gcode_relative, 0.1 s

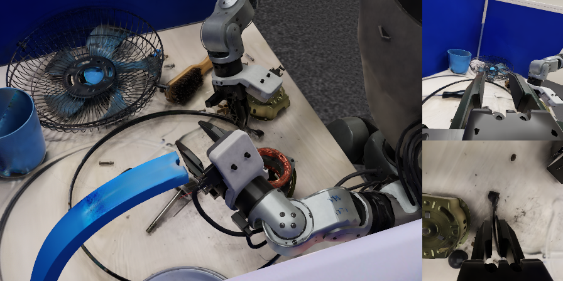R 188 -138 20, -16 32 -93, 80 60 7, 6. L 317 19 191, 40 -91 8, -90 -37 24, 35. Camera 418 430 668, -19 -63 -75, -96 29 0

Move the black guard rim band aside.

T1 G91 G1 X0.1 Y0.3 Z0.1 A0.0 B0.0 C0.0 S0.0
T2 G91 G1 X0.0 Y0.0 Z0.0 A0.0 B0.0 C0.0 S34.2
